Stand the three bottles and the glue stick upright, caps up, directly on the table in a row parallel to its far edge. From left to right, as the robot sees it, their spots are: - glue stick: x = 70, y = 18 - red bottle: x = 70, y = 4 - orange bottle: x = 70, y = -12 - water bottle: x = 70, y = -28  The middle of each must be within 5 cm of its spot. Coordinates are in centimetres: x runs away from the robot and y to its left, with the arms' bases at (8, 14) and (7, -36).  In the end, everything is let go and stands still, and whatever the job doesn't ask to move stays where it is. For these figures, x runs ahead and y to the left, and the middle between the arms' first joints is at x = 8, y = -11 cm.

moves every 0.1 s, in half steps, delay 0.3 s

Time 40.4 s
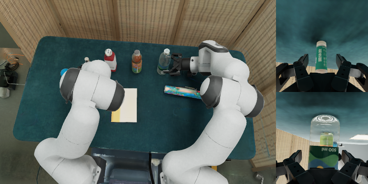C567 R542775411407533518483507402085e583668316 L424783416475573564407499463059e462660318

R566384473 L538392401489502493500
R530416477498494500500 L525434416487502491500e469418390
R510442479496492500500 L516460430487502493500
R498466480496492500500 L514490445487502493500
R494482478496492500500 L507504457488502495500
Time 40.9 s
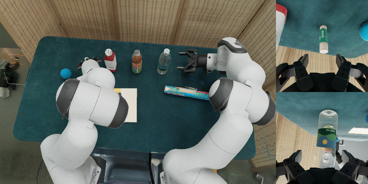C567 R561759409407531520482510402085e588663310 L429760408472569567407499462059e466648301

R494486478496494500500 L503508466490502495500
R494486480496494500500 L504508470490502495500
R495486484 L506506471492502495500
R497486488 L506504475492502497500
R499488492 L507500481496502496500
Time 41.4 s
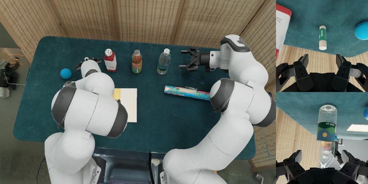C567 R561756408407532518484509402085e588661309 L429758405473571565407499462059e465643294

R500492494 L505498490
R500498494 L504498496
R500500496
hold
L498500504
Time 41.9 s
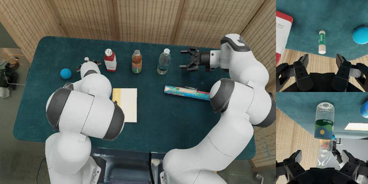C567 R561754407407532517485508401085e588660308 L430758401475573563407500463059e463641292

L498500504
L498500504
L498500504
L498500504
L498500504
R502502504 L498500504
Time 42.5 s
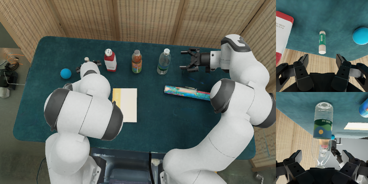C567 R561754406407532517485508401085e588659308 L430758401476574563407501463059e462641292

R502502504 L498500504
R502502504 L498500504
R500502504 L498500504
R500502504 L498500504
R500502504
R500502504
R500502504
R500502504
hold
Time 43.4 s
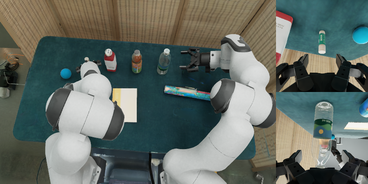C567 R561754406407532517485508401085e588659308 L430758401475573563407500463059e463641292

hold
hold
hold
hold
hold
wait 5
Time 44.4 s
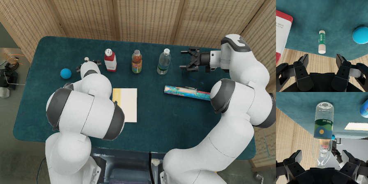C567 R561754407407532517485508401085e588659308 L430758401475573563407500463059e463641292

done
